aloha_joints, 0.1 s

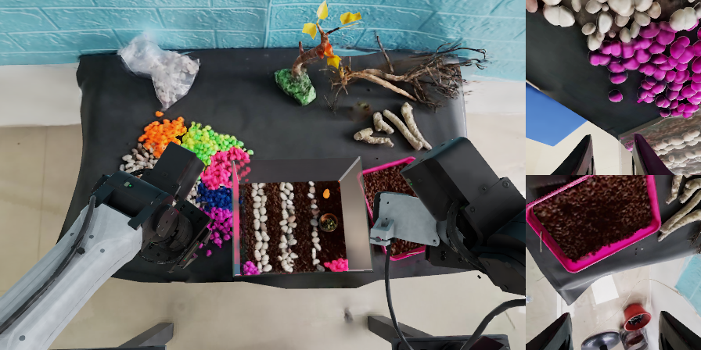R joints 33 81 82 -86 20 -52, 237 -225 220, 27 -25 -93, 95 -7 29, 55. L joints -28 95 62 -61 16 -80, 211 143 68, -19 -21 -96, 79 -62 -2, 26. Camera 174 37 729, 24 -2 -97, -3 -100 1
[-0.496, 1.659, 1.082, -1.063, 0.279, -1.390, 0.26, 0.582, 1.421, 1.438, -1.497, 0.357, -0.903, 0.56]

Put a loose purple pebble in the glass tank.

[-0.502, 1.672, 1.053, -1.003, 0.283, -1.408, 0.26, 0.516, 1.347, 1.387, -1.437, 0.374, -1.009, 0.57]
